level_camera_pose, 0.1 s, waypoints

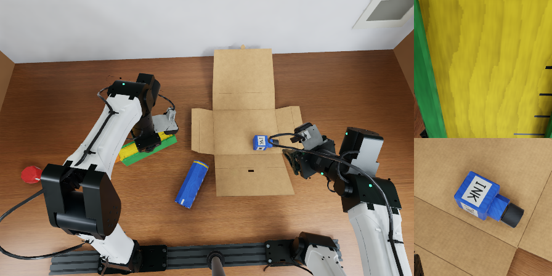R 240 615 216, -34 71 62, 88 1 48, 63. L -193 681 253, -13 99 -10, 46 -3 -89, 47. Camera 797, -1 93 37, 100 1 0
R560654304466571562588501548063 L452670313487599490546497411047

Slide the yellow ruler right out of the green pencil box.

R544653305441562551564498576057 L458668316494599488580498439037
